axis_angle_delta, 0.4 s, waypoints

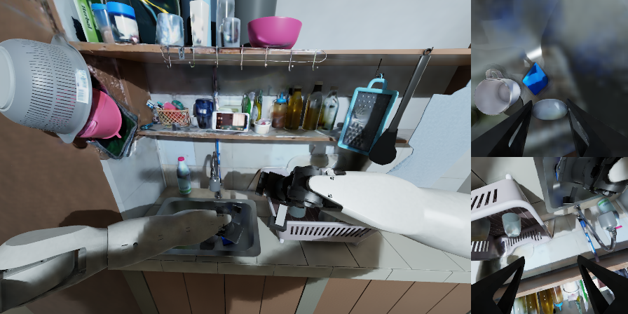R 567 -66 418, 76 6 -64, 14 95 26, 89. L 656 73 99, 39 -18 -90, -44 -90 -1, 58. Base. Camera 145 59 742, 90 0 -44, 1 -100 1

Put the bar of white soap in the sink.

right position: 0.0 0.0 0.0; gripper: 9.0
left position: -0.1 -0.2 -4.1; rotation: 0.10 0.21 0.97 0.3; gripper: 4.7
base: 0.0 0.0 0.0
